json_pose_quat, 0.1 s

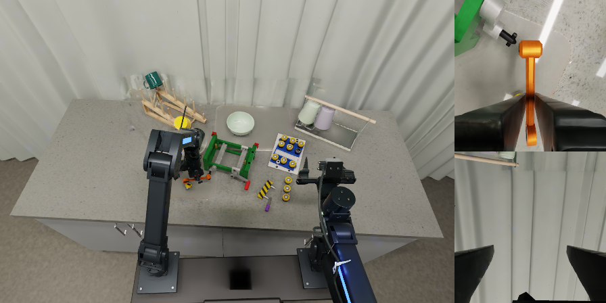R 268 -269 354, 99 -6 -8, 6 100 -4, 86. L 368 159 74, -15 -2 -99, -95 -28 15, 10. Camera -164 44 1059, 56 -2 -83, -3 -100 0
{"right": {"position": [0.268, -0.269, 0.354], "rotation": [0.678, 0.008, 0.734, -0.037], "gripper": 0.086}, "left": {"position": [0.368, 0.159, 0.074], "rotation": [0.052, 0.799, -0.596, -0.056], "gripper": 0.010}}

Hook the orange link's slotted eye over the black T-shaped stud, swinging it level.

{"left": {"position": [0.360, 0.134, 0.082], "rotation": [0.082, 0.695, -0.715, 0.000], "gripper": 0.000}}
